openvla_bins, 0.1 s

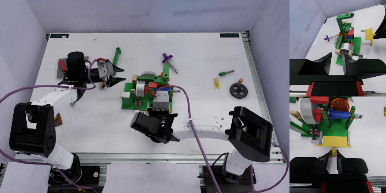R 57 78 938, 7 -45 89, 100 3 -6, 12. L -92 -92 924, 95 -16 26, 20 96 -17, 34. Camera 955, -2 -48 -88

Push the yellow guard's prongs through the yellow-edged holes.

129 127 131 128 129 128 0 128 128 128 128 128 128 106
